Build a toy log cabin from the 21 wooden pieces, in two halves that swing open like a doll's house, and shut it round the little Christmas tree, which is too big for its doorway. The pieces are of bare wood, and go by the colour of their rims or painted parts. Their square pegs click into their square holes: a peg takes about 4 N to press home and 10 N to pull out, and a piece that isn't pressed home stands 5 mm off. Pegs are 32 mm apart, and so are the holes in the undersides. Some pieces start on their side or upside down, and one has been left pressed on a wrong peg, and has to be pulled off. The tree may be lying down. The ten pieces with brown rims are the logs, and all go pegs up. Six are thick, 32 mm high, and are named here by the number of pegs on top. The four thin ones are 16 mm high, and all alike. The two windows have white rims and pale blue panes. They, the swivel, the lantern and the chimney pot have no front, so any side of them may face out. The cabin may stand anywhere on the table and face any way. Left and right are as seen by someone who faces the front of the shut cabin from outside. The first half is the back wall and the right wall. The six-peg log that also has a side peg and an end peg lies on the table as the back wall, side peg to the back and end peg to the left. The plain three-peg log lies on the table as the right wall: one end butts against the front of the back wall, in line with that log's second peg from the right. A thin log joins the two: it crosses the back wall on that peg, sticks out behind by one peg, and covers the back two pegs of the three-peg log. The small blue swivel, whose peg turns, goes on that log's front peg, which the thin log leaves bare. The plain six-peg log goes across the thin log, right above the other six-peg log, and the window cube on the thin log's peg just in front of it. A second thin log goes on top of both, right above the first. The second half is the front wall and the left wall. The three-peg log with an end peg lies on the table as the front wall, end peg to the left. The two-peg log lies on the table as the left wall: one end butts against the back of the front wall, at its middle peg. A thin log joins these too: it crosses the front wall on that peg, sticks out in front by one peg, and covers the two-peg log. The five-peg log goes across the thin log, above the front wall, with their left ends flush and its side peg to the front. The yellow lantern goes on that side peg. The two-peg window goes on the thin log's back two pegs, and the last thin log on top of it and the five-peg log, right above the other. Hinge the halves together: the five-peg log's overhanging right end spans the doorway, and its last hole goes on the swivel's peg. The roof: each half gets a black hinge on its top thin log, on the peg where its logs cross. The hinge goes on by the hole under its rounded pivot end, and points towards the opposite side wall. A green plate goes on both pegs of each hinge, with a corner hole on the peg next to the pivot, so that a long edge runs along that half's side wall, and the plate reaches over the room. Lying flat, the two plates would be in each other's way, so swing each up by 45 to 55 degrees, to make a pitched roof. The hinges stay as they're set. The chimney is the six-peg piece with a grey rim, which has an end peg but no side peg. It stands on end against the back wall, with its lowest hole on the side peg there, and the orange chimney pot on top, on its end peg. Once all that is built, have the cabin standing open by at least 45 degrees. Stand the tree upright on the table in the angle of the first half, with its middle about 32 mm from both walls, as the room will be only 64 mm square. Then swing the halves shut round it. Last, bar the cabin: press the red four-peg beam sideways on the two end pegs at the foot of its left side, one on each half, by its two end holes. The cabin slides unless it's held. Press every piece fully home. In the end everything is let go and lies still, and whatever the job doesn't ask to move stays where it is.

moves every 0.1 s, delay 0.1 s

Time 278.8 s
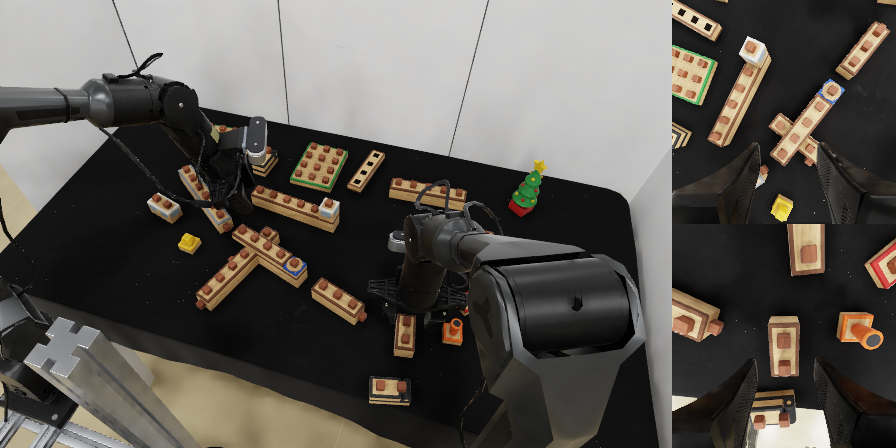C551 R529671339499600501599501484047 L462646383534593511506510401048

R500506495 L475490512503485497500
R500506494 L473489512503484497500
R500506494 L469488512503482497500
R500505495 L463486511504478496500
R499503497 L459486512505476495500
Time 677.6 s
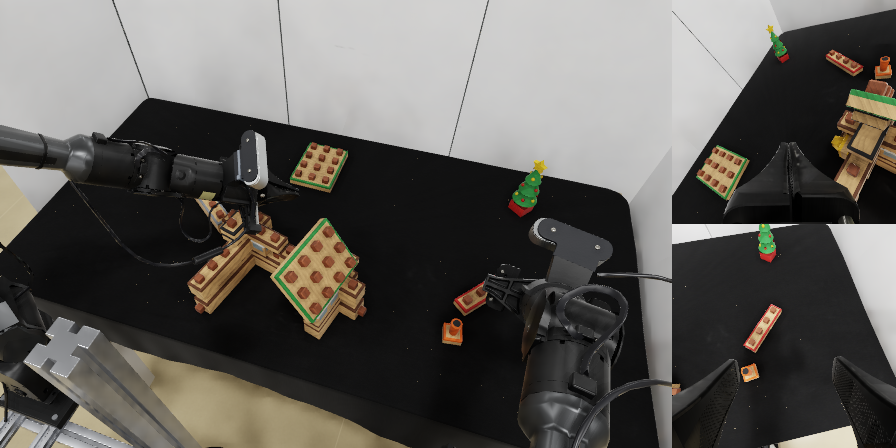C551 R566631328530574559589501453079 L485638381576554535516537409010

L500514535492483503511
L499516536491482503522
L499518540491480503522
L499520544489477503531
L498522545488476504521
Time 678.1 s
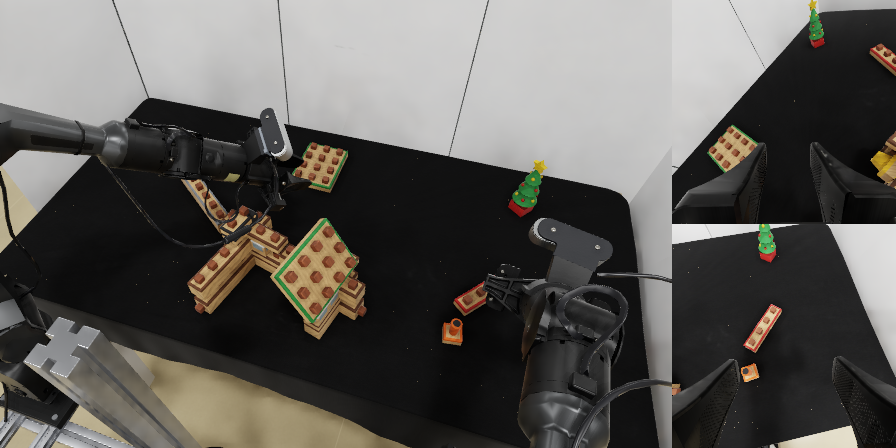C551 R566631328530574559589501453079 L488641396565559548539528412052

L496524542487475504531
L495526540487476504522
L493528536487477504531
L492530534487477503521
L492531530486477503512
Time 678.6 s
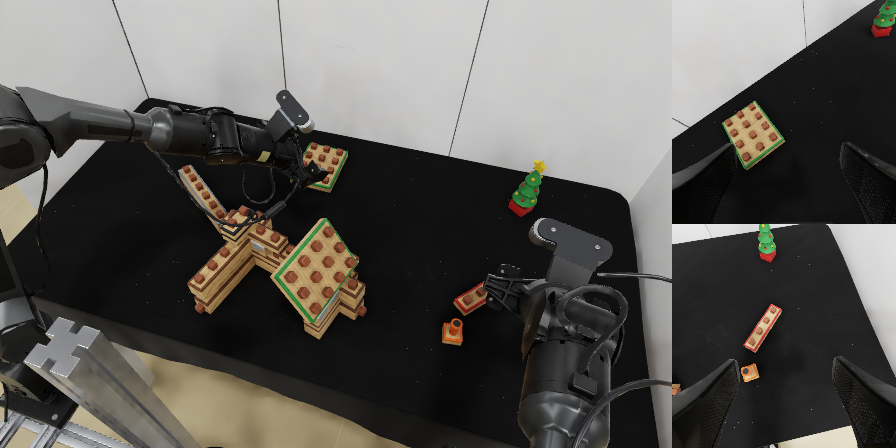C551 R566631328530574559589501453079 L489647411547568556564518425098

L492532528486477503500
L491533524486477503500
L490534522485477502500
L489535519485477502500
L489536517485477502500
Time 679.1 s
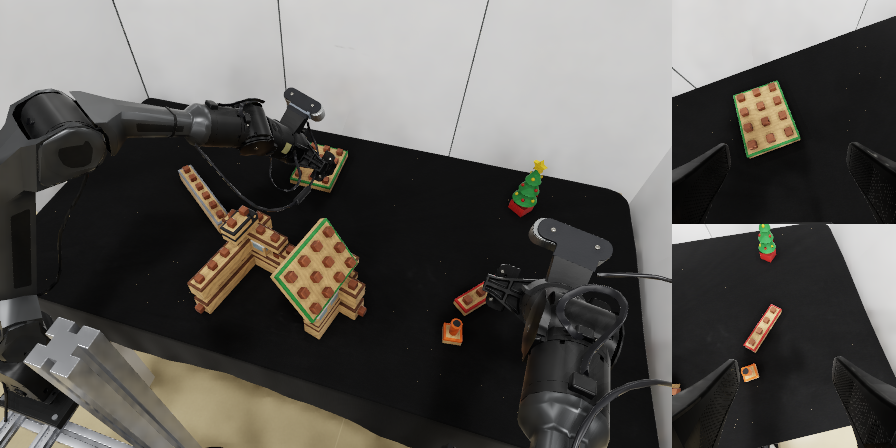C551 R566631328530574559589501453079 L489657420530578555583507445100

L490537514486479502500
L491536511487482503500
L491534509489485503500
L491526505491490502500
L492523505494494502500
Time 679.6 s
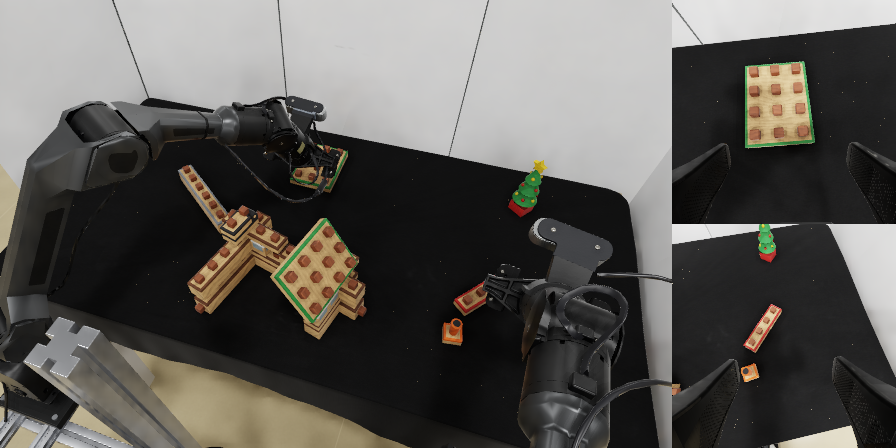C551 R566631328530574559589501453079 L488666424518584551592502462100

L493520505496496502500
L494520506497497502500
L493519505497498502500
L493519505497498502500
L494518505498498502500
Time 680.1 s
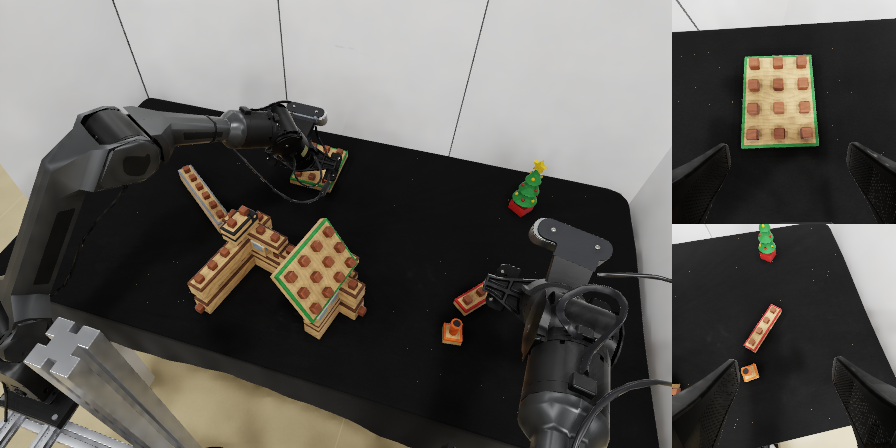C551 R566631328530574559589501453079 L488670426517585549593502464100

L495518505498499502500
L494515504
L494512504
L494510503
L494509502
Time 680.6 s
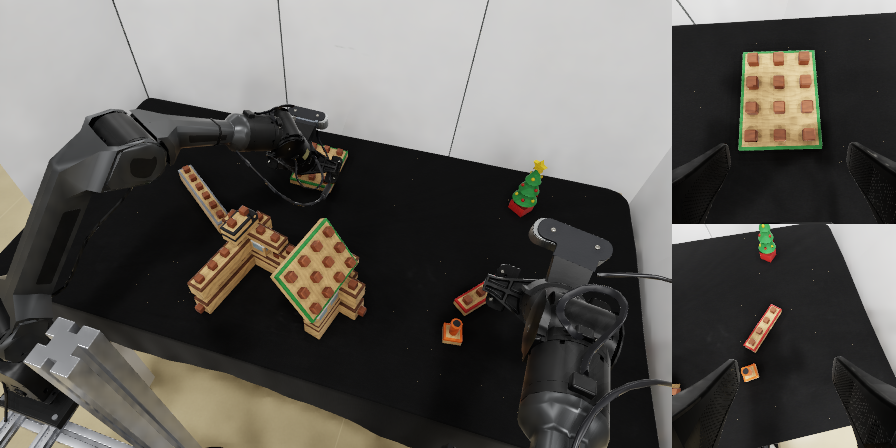C551 R566631328530574559589501453079 L488672426517586549594502465100

L494509502
L494509502
L495508501
L497506500
L499503500
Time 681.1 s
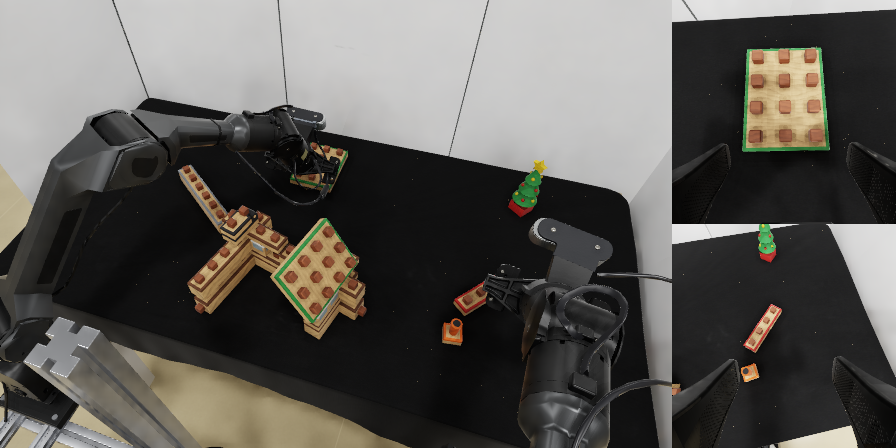C551 R566631328530574559589501453079 L486674427515586548594502466100

L500502499
hold
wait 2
L502508503
L503514506
L504516508
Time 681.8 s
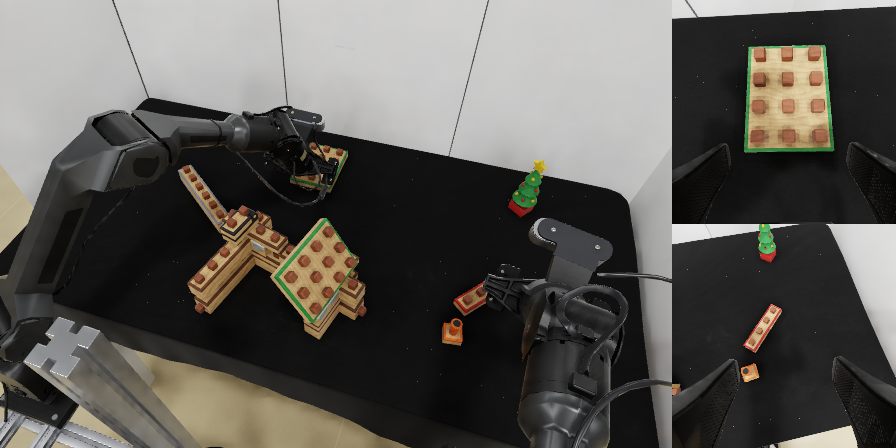C551 R566631328530574559589501453079 L487678428515587547594503465100

L504511508
L504506508
L503503508
L503503509
L503504508
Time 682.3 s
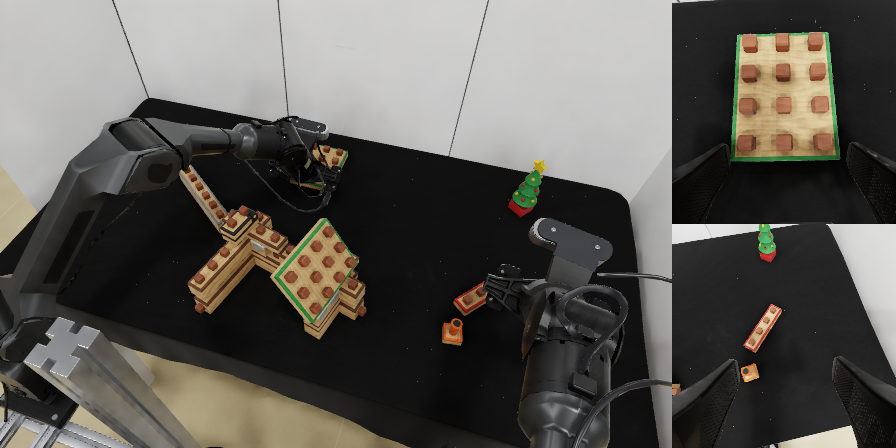C551 R566631328530574559589501453079 L488682429515587547594503465100

L502504507
L502505506
L502503506
L502499505
L502497504
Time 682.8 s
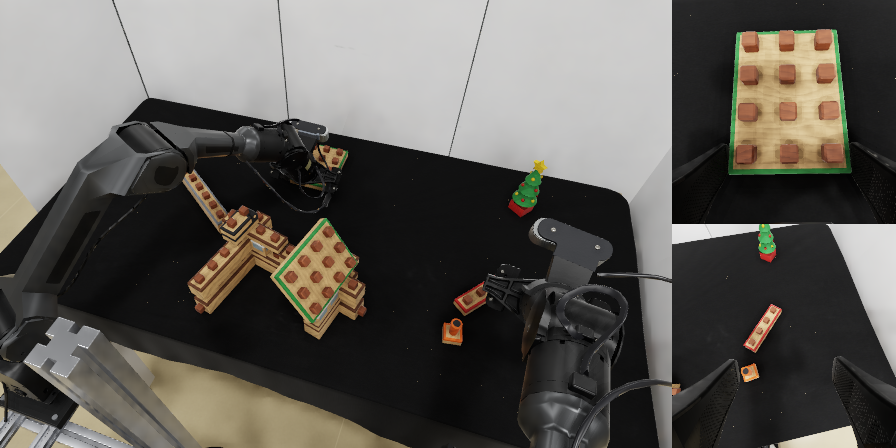C551 R566631328530574559589501453079 L488685431515587547594503465100

L501496504501500499460
L501496503501500499460
L501497503501500499460
L501497503501500499460
L501497502501500499460
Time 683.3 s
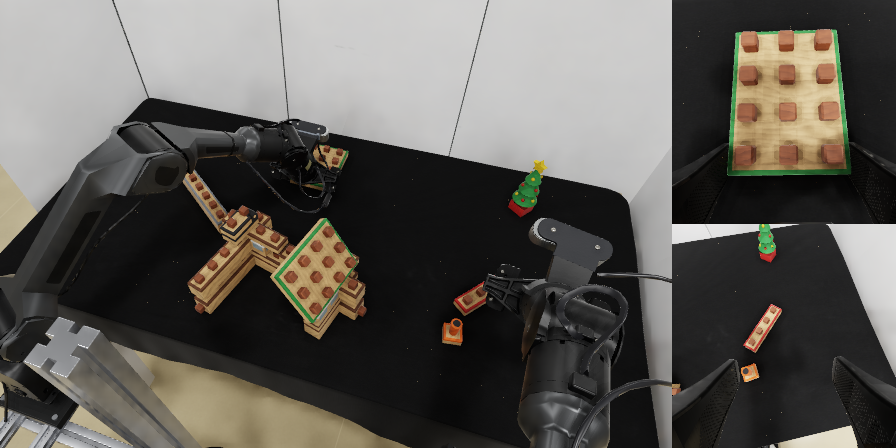C551 R566631328530574559589501453079 L488685431515587547594503465095

L502497502
L502497501
L501497501
L500498501
L500498501
hold
L501487501
L501476501
L494460498499503503490
L487447494498506506490
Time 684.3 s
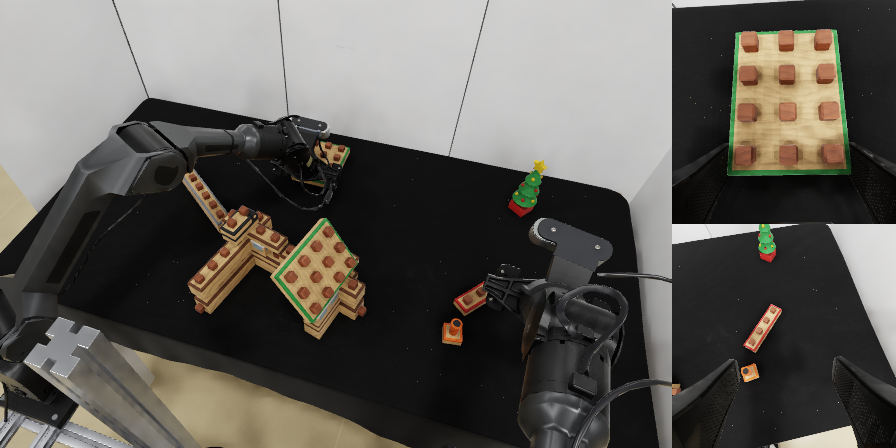C551 R566631328530574559589501453079 L488678431516587547593503463095

L480449489496512510490
L475457484494516512490
L472467480492519512490
L471474477491520512490
L473478473491522511490
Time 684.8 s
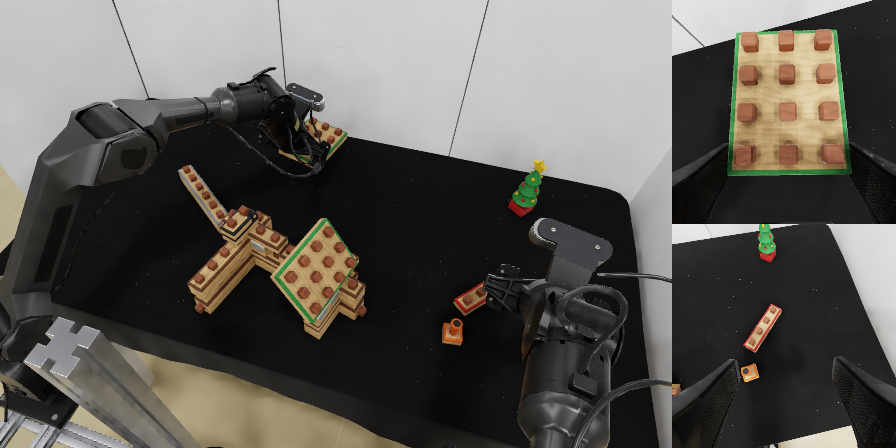C551 R566631328530574559589501453079 L480660427514592537581511442095

L474480471491523510490
L476481470491523509490
L478482469491523507490
L480484467491524506490
L481485466491524505490
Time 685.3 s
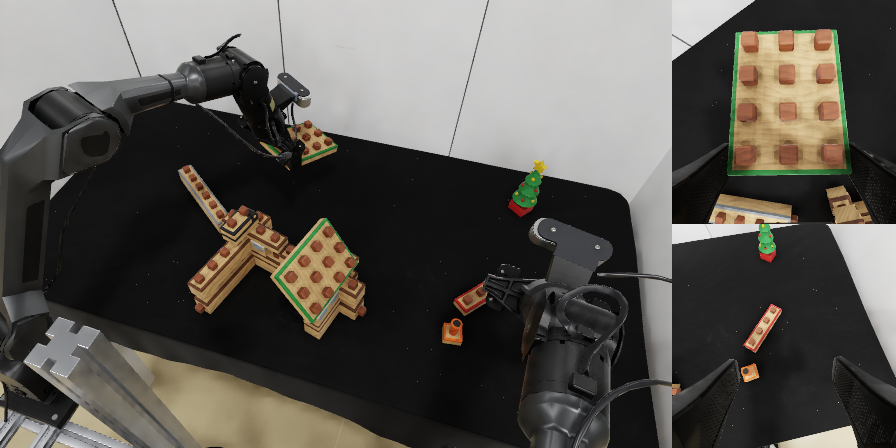C551 R566631328530574559589501453079 L472651417516596523557510418095

L482487466491525503490
L482488466492524502490
L483490466492525501490
L485491465492525500490
L486492464493525499490
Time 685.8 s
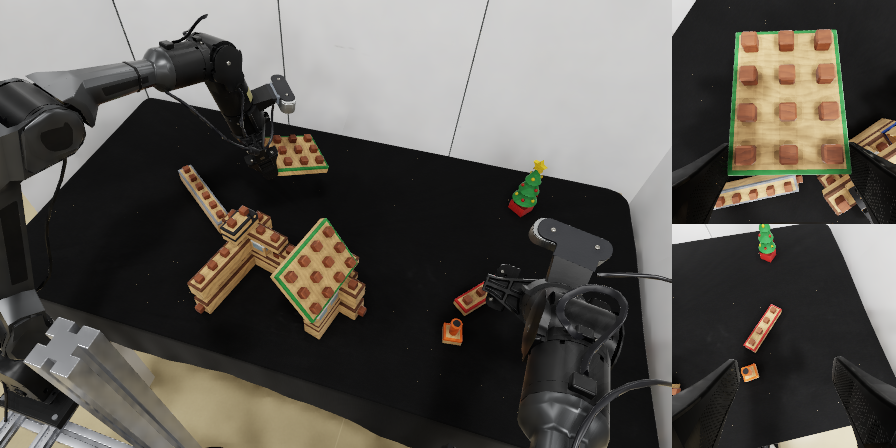C551 R566631328530574559589501453079 L467646407521597511529504404095

L487493464493525498490
L488495463493525497490
L488496463493525496490
L488497463494525494490
L489497463495525493490
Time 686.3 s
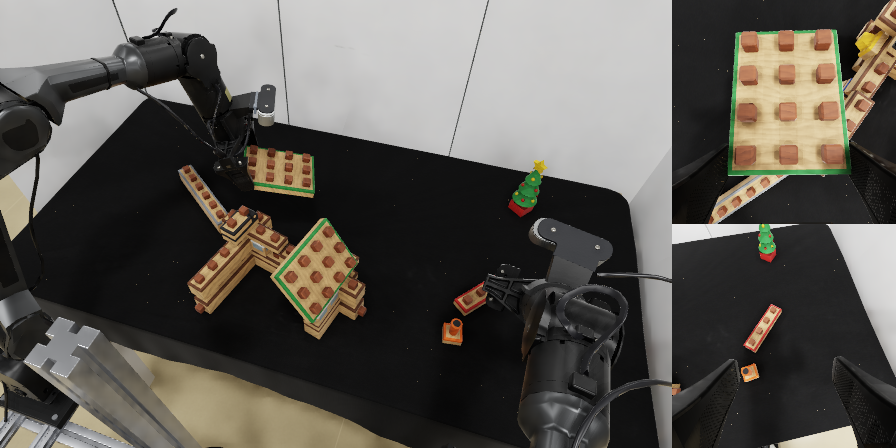C551 R566631328530574559589501453079 L462643395530595497492499400095

L490497462495524493490
L491497462495524492490
L491497461496524491490
L491497461496524490490
L492500462497523489490
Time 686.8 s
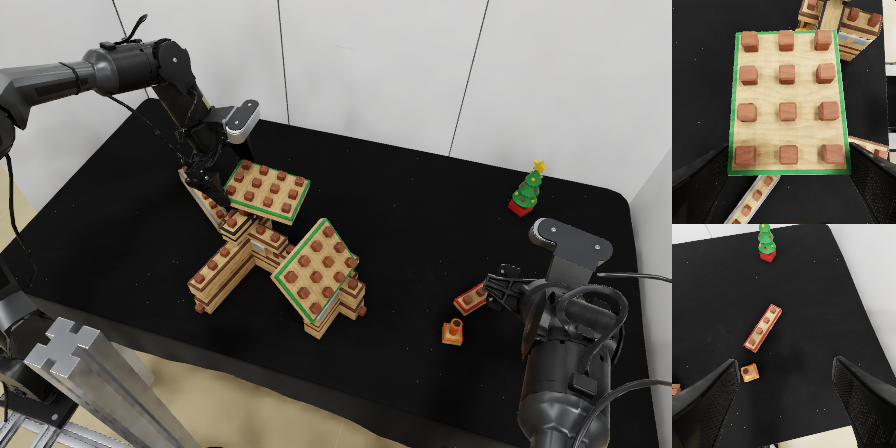C551 R566631328530574559589501453079 L459641384538592486464501407095

L493503465497521490490
L495504471497516492490
L497508480496510495490
L499510486496505498490
L499511490496502499490
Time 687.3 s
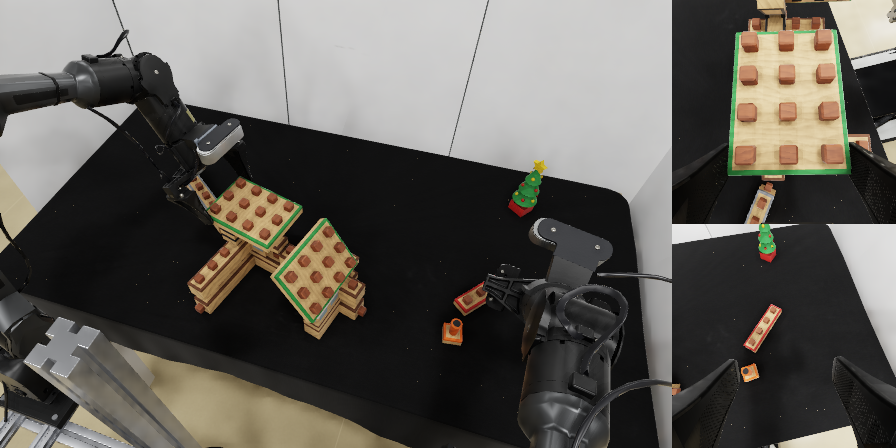C551 R566631328530574559589501453079 L457643376543588478446505416095

L499512492496501500490
L500513492496501500490
L500513492496501500490
L499514491495501500490
L499512491495501500490
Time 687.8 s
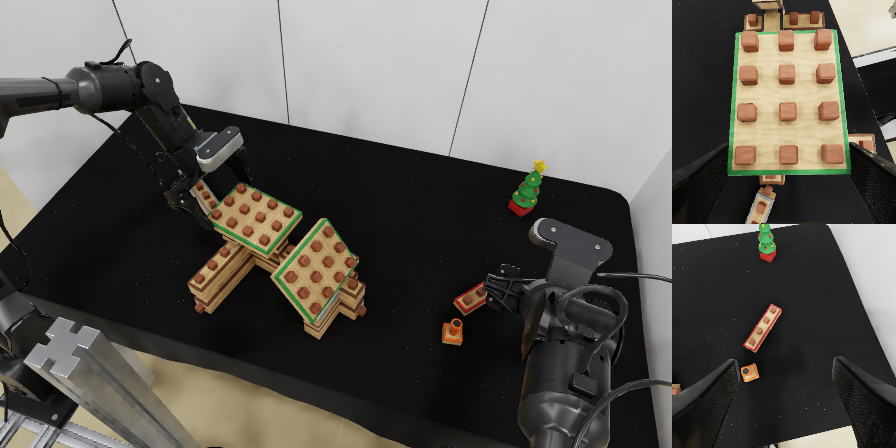C551 R566631328530574559589501453079 L457646376543588479446507416095

L499509491495501500490
L499507492495501501490
L499505492495500501490
L500505492495500501490
L500505492495501500490
L499504492496501500490
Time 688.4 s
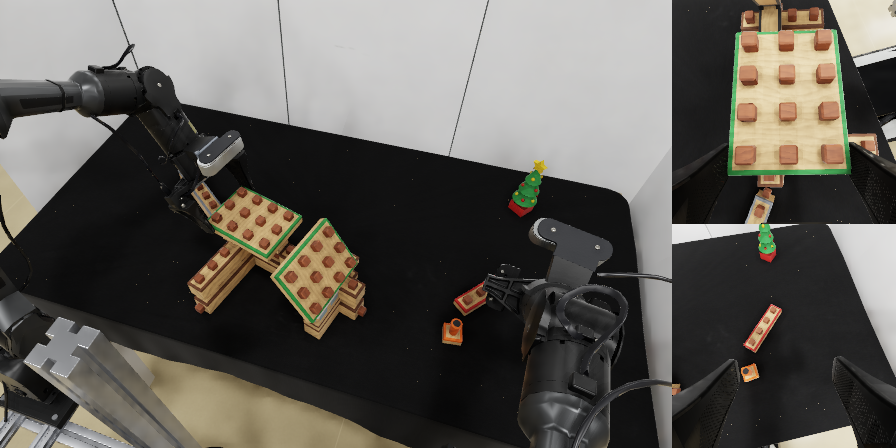C551 R566631328530574559589501453079 L457647375544587477446505416095

L499502493497501500490
L499501495
L499500497
L499500498
hold
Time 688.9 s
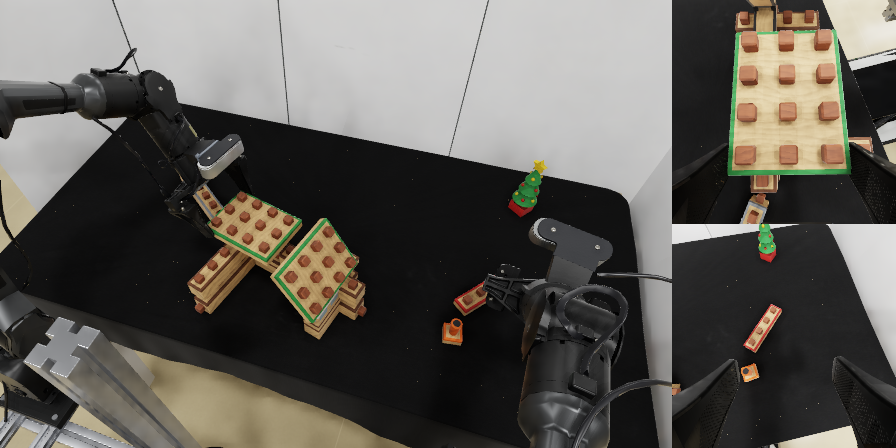C551 R566631328530574559589501453079 L457648374543587475445503417095

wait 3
L499502500
L498504501
L499504501
L500504502
L500503502
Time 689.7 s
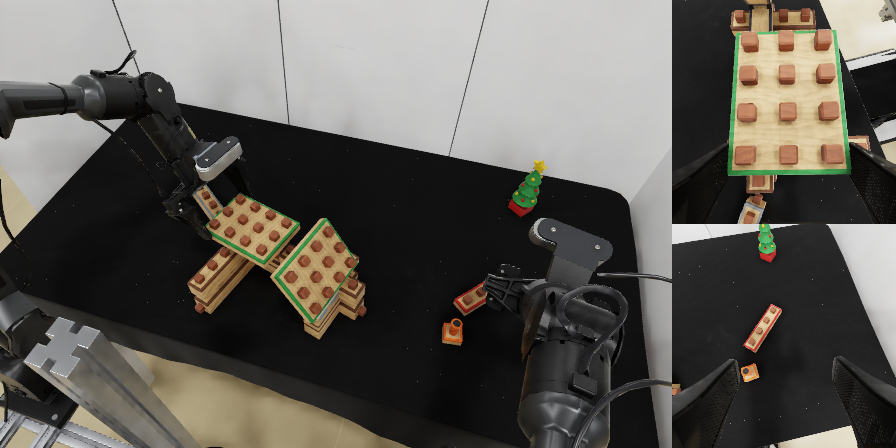C551 R566631328530574559589501453079 L456649374543586474444502417095

L501503502
L501502503
L501502503
L501502504
L501502504
L501501503
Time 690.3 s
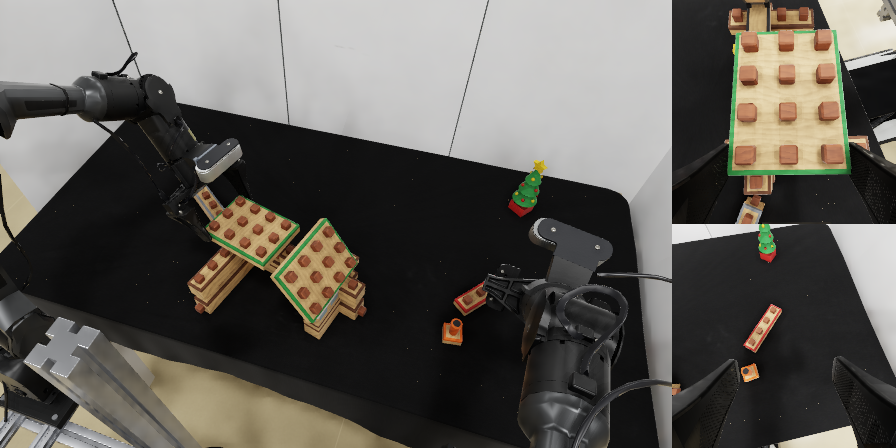C551 R566631328530574559589501453079 L456649374543586474444502417095

L501501502
hold
L500501501
L500502500
hold
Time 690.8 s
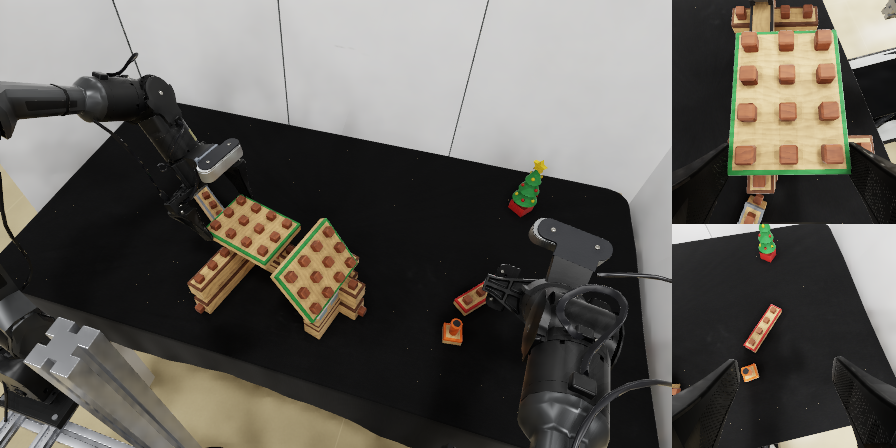C551 R566631328530574559589501453079 L456650374543587475445503417095

L500502500
hold
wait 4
L500502500
L500504500
L496510500499500503490
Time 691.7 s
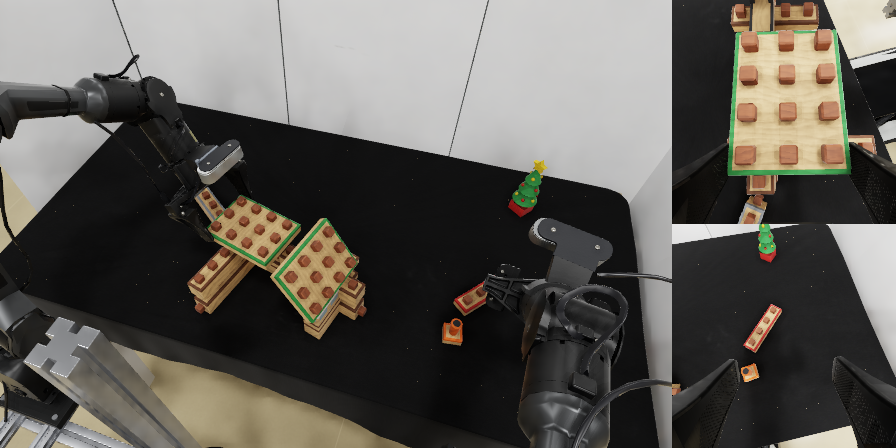C551 R566631328530574559588501453079 L456651374543587475445503417095

L493515499499501505490
L488521497498502507490
L483530495497503510490
L478535492496503512490
L475538489495504513490
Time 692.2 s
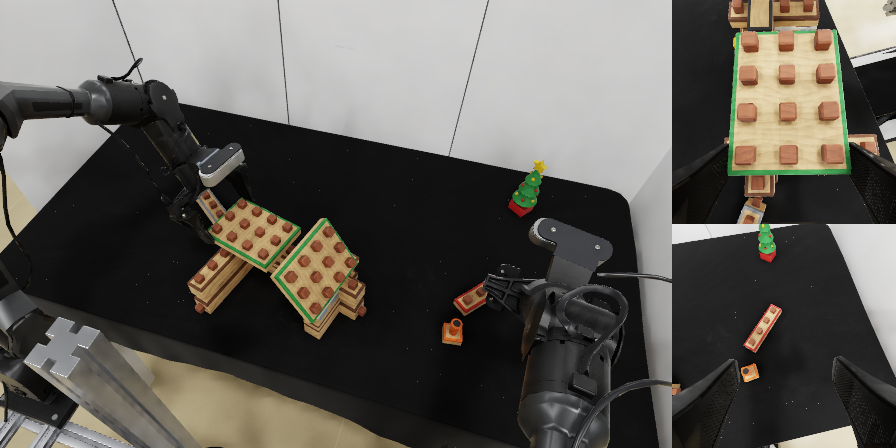C551 R566631328530574559589501453079 L456653374542587474444502417095

L477534491496503513490
L477533491496503512490
L477532491496503512490
L477532491496503512490
L486519495498502507490
L494507499500500503490
L498501499500500501490
L503495500500499498490
L501497499
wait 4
L500499500500499500514
L500499500500500500507
L500499500500500500505
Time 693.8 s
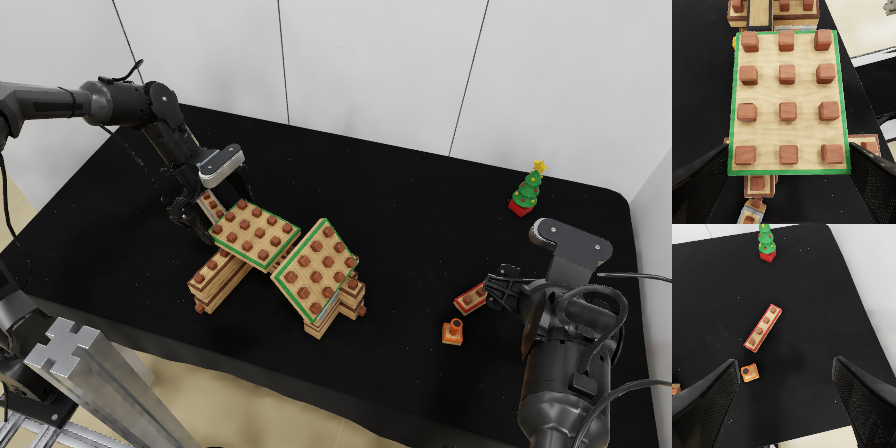C551 R566631328530574559588501453079 L456653374543586474445503417100

L500499500
hold
hold
R496493511501496499500 L495490504501500500500
R491487522502492498500 L491480507502499500500
R486478531504488498500 L485475509502496501500
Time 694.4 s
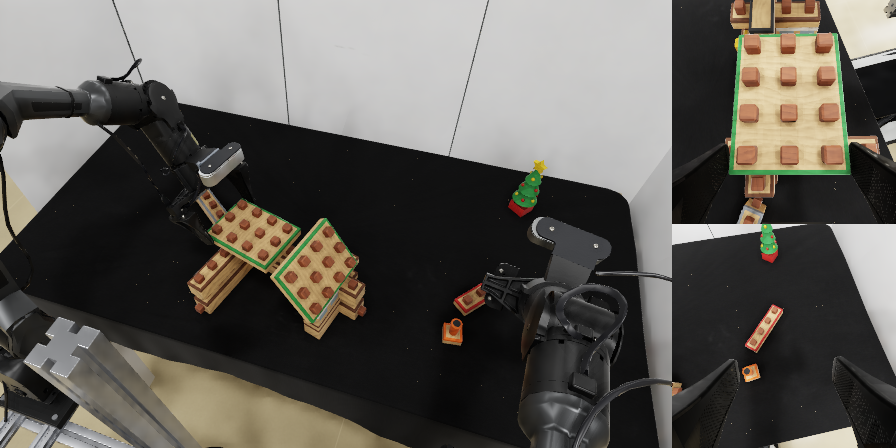C551 R564630330528573562590502457079 L456650375544586475446504416100

R485477536504487498500 L481474509502493502500
R484477538505486498500 L479476509502491503500
R489485528504490498500 L485484506501494503500
R487486528503491498500 L486490505501492503500
R484484531503490498500 L486494504501490504500
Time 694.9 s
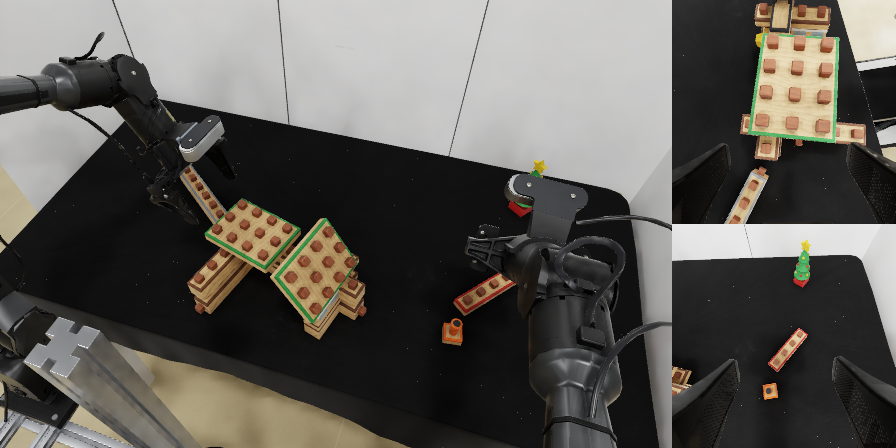C551 R557622343518570569596501474079 L449641379545588484457505410100

R481480537504488497500 L483495504501487505500
R488485528504491497500 L487498503500491504500
R487486528504491497500 L487499504501490504500
R484486532503489496500 L487500505501488503500
R479482538504488496500 L485500505501486504500
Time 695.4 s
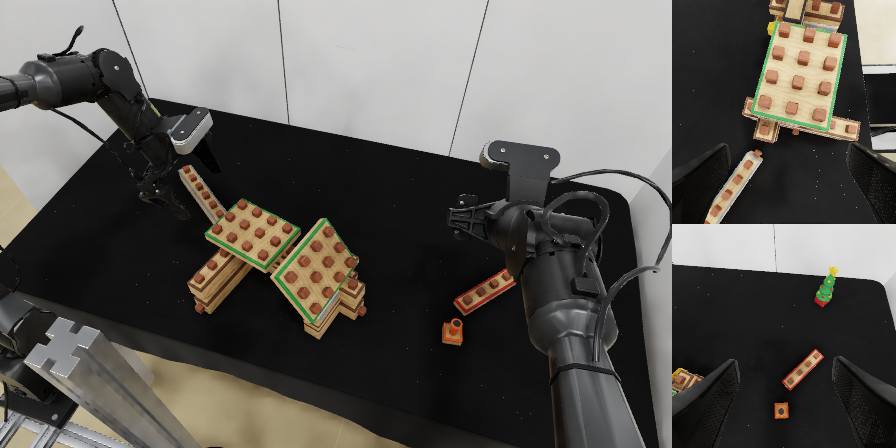C551 R552617353511567574599499486079 L445640379544589489470503405100

R485486529503491497500 L488501505502489503500
R484489529503491497500 L488500505502489503500
R481488532504490496500 L487500506502488503500
R476486537505489495500 L485500506502486503500
R483489528504492496500 L488500505501490503500
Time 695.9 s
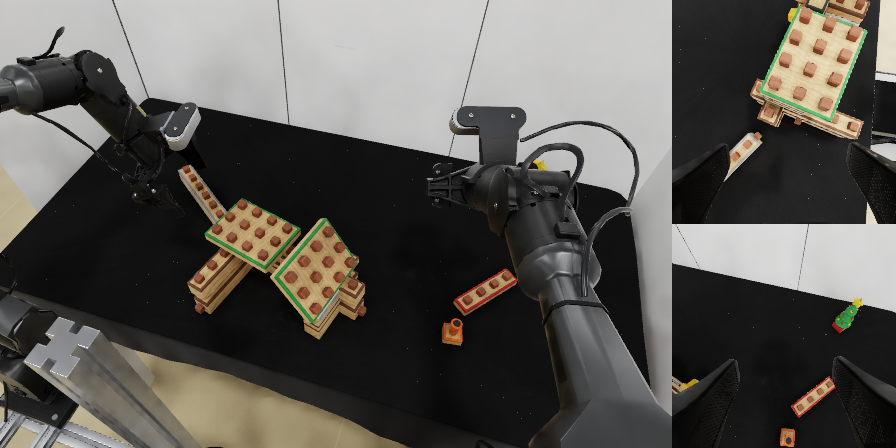C551 R543613366503564577600495500079 L440639381542591498488504401100

R482490528504492496500 L488500505502489502500
R480490531504491494500 L487500505502488502500
R475489537505489493500 L485500505502485502500
R482491528504492495500 L488500505502489502500
R481493527504492495493 L488500505502489502500
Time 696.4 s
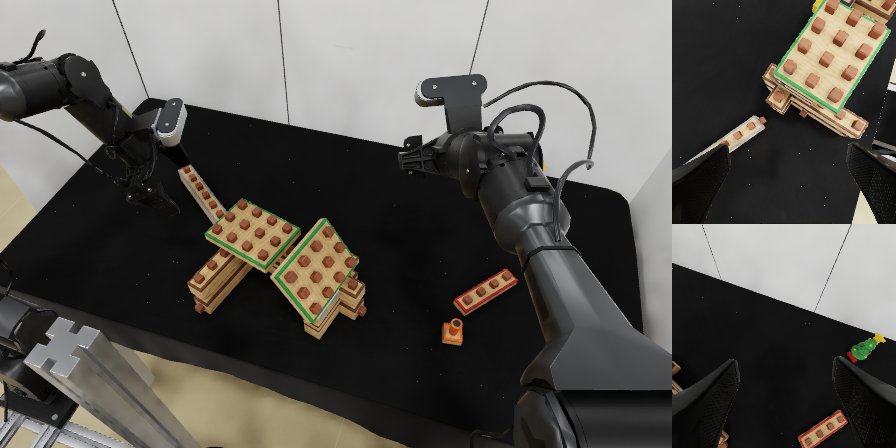C551 R534609378497560580599490512077 L436638382540591507506505400100

R477493529505491494493 L486499505502488502500
R471492534505490493500 L484499505502486502500
R479494526504492494500 L488500504502489502500
R477495524505492495489 L488500504502489502500
R473496525505491495489 L487499504503488501500
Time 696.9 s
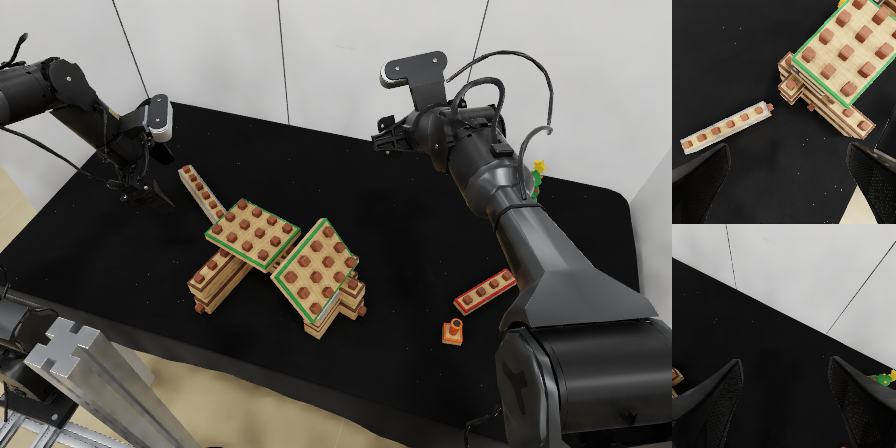C551 R526608387491557581596484521067 L432638382538592514521506402100

R466496529506489495494 L484499505503486501500
R475497522505492495500 L488499505503489501500
R473499520505492496489 L488499505503489501500
R468500519505491496489 L487499504503488501500
R461500522506489496494 L484499504503485500500
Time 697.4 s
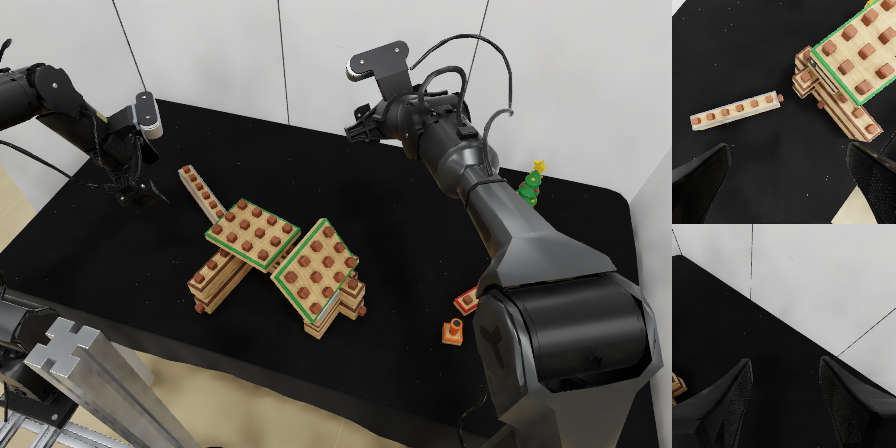C551 R512609396483553583592478533051 L427637383534591523539508408100

R471500516505492496500 L488499504503489501500
R470501513505492497488 L488499505503489500500
R465502512505491498488 L487498505503488500500
R458503513506489498494 L485498504503486500500
R469502510505492498500 L488498504503490500500
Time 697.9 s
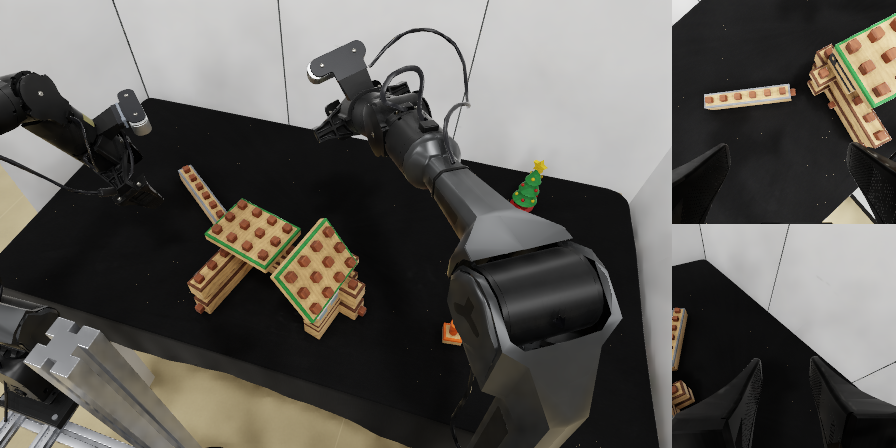C551 R498611400474550583585472544039 L422636383531590531554509417100

R468503506504492499489 L488499504503489500500
R464504504505492500489 L487498504504488499500
R457505504506490500494 L485498504504486499500
R467504503504493500500 L488498504504490500500
R468505501504493500489 L488498504504489500500
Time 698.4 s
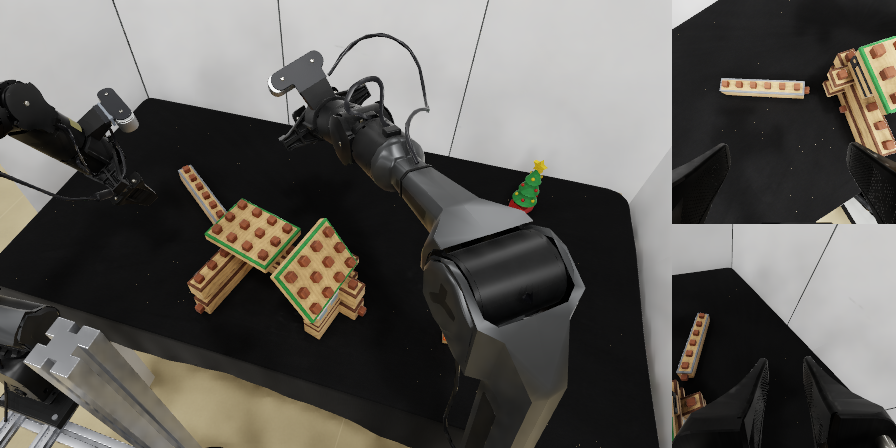C551 R484614400465547581580469552026 L418635383528588538567510427100

R464505498505492501489 L487498503504488499500
R458507496506491501494 L485497503505486498500
R469506497504493500500 L488498504504490499500
R470510494503493500490 L488497504504489499500
R467513491503493500490 L487497504504488499500
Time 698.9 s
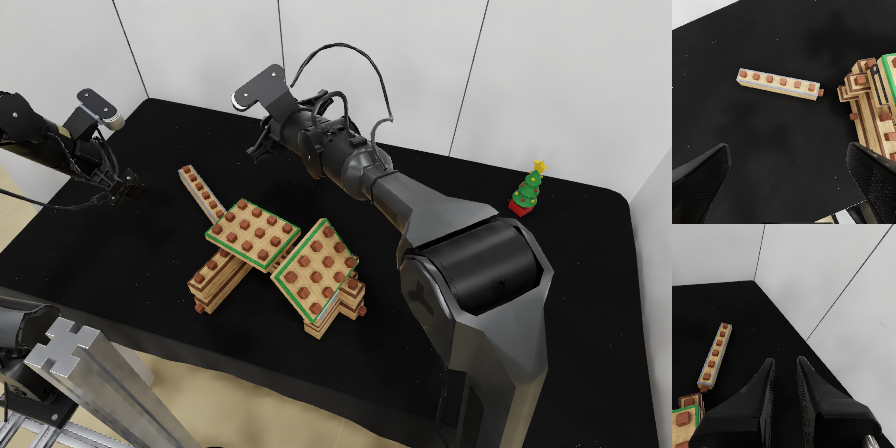C551 R472616398457543580575467558013 L415635383524586544578510438100

R460515488504492500500 L485497503505486498500
R470513491503494500500 L488498503504490499500
R472514488503495500493 L488497503505490498500
R471515484504495500493 L488496503505489498500
R466518480504494500500 L486496503506486497500
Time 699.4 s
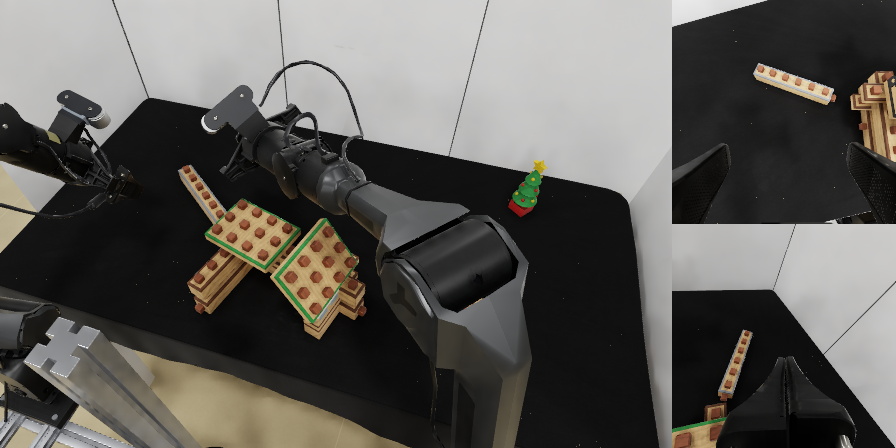C551 R457621391448538576568464564000 L410634383520583552588508454100

R475514486503496500500 L489497503505490498500
R478516484503497500500 L488497503505490498500
R478518479504497499500 L488496503505489497500
R475522474504497498500 L486496502506487496500
R481517481503498499500 L489496503505490498500
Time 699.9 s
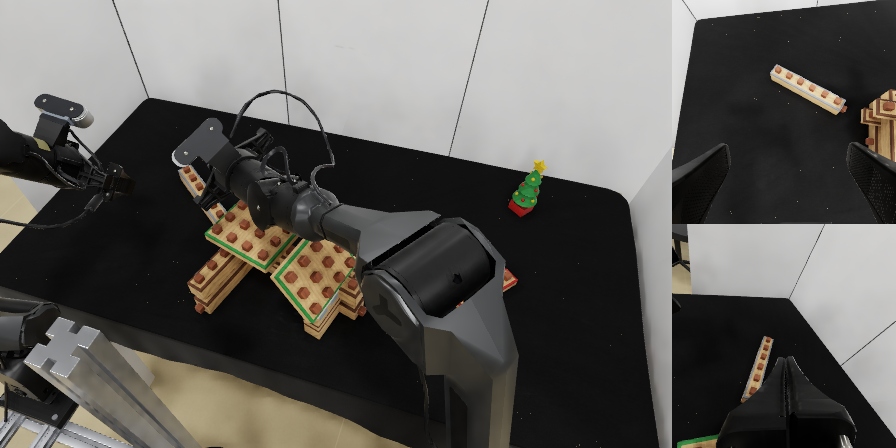C551 R448626383444535575564461566000 L406633382516580558594505468100

R486518480503499498500 L489496503505490498500
R488521476504500497500 L488496502506489497500
R488526470505501495500 L487496501507488496500
R491520478504501496500 L490496502505491498500
R498521478504502494500 L493496503504495500500
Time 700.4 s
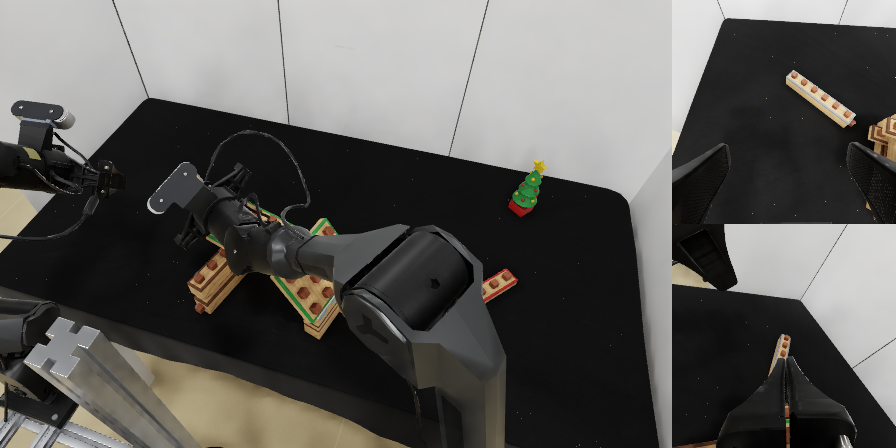C551 R442634372444534576561456565000 L402633382511576564598501483100

R503523475505503492500 L496497504503498501500
R505528469506504490500 L497497504
R504520477504503492500 L498498503
R510519479505504491500 L498498503
R515521477506504488500 L498498503
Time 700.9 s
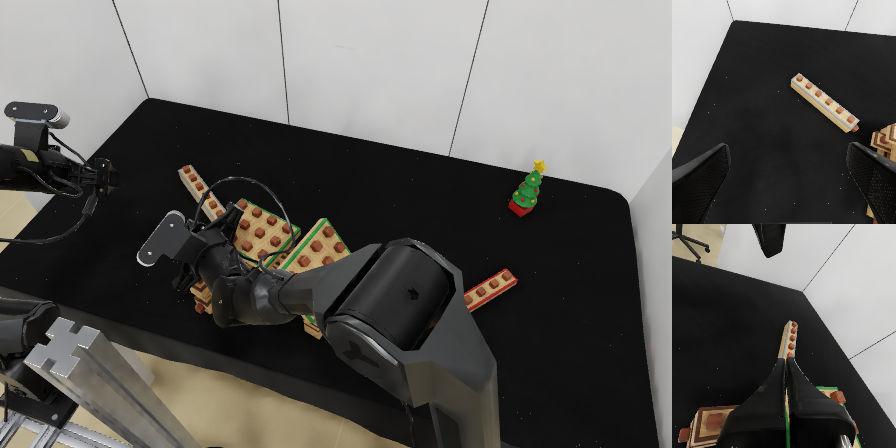C551 R443642362450534579558446561000 L402632382509575566599501485100

R518523475507505486500 L499498502
R522523474507505484500
R525520476508506484500
R523517481506505486500
R522516488506505486500
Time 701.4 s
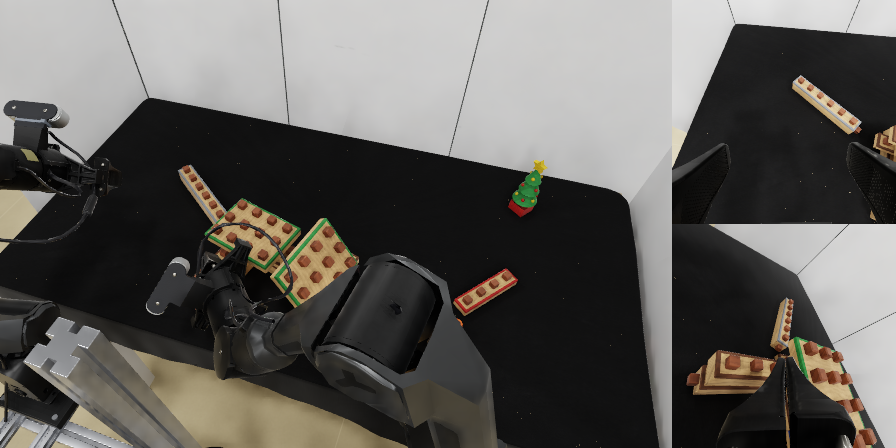C551 R451650351461535585549429551000 L401632382509574566599502485100

R520517494506505486500
R519516496506504486500
R514512498504503489500
R507509503502502494500
R502508507501501497500
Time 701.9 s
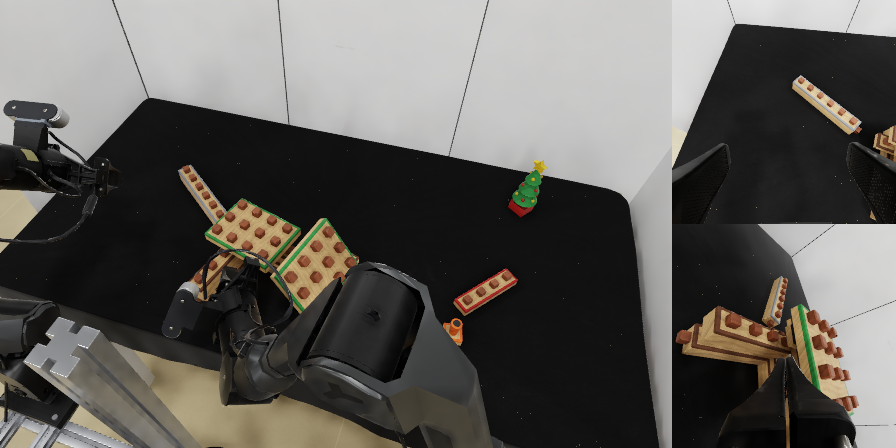C551 R457655350470535589540420545000 L401632382509574566599502485100

R500508509
R498505510
R496503511
R496503510
R496504509
